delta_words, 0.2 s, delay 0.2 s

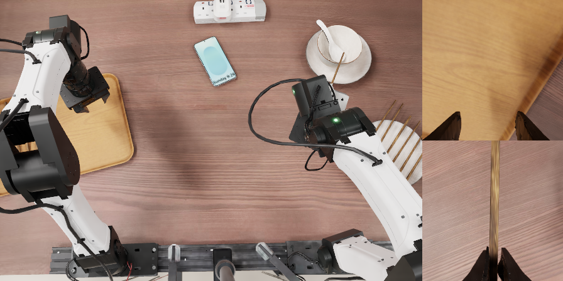R 224 771 258, 17 94 31, 91 -2 -41, 5. L -297 814 352, 0 100 -6, 84 3 55, 43. Camera 889, -1 95 30, 100 1 0

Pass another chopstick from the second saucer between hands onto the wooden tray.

R left 38 down 3 near 2 tipnear 1 ccw 23 tipleft 1 close 5 L right 56 up 26 away 5 tipaway 2 ccw 9 open 10
